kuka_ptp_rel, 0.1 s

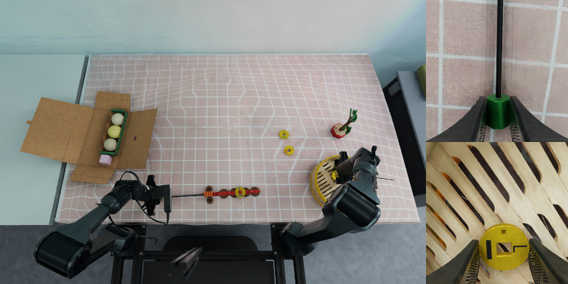R joints -42 100 -57 -1 49 55, 227 -507 38, -1 -5 -100, -100 9 0, 41. L joints -22 74 -22 -21 36 81, 146 192 22, 1 -21 -98, -100 -7 0, 19. Camera 6 -21 1016, 35 0 -94, 0 -100 0

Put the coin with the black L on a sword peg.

R: PTP_REL {A1 0.23, A2 -4.00, A3 0.84, A4 -0.02, A5 0.22, A6 -0.34}
R: GRIP(27.5)
L: GRIP(4.9)
